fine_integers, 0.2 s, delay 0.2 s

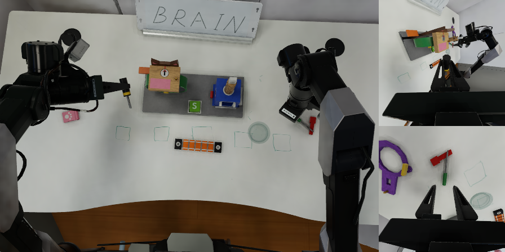R 401 -278 47, -15 -21 -97, -79 61 -1, 44. L 408 174 212, 25 -82 -51, -16 -56 82, 16. Camera 195 14 951, 17 1 -99, 3 -100 0
40082,-27762,4704,12742,-26096,1785,4406,40843,17433,21206,21300,-274,3602,1555

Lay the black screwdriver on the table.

40084,-27767,4707,12750,-26086,1812,4507,42002,15682,21858,20354,-3489,5081,0
